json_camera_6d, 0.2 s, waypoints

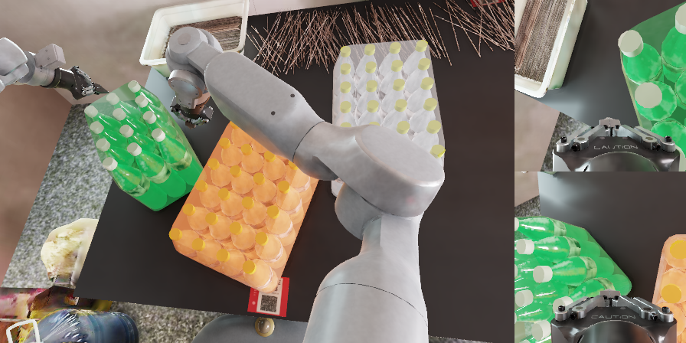R -170 -114 784, -22 25 94, 94 31 14, 0. L -467 -245 941, 32 0 95, 31 94 -10, 0. Camera 858, -21 -45 -87
{"right": {"position": [-0.170, -0.114, 0.784], "rotation": [0.256, -0.916, 0.308, 0.941, 0.310, 0.138], "gripper": 0.000}, "left": {"position": [-0.467, -0.245, 0.941], "rotation": [0.893, -0.328, -0.308, 0.312, 0.945, -0.102], "gripper": 0.000}}

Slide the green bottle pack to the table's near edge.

{"right": {"position": [-0.177, -0.122, 0.794], "rotation": [0.280, -0.904, 0.323, 0.935, 0.333, 0.124], "gripper": 0.000}, "left": {"position": [-0.466, -0.247, 0.943], "rotation": [0.892, -0.330, -0.310, 0.315, 0.944, -0.097], "gripper": 0.000}}
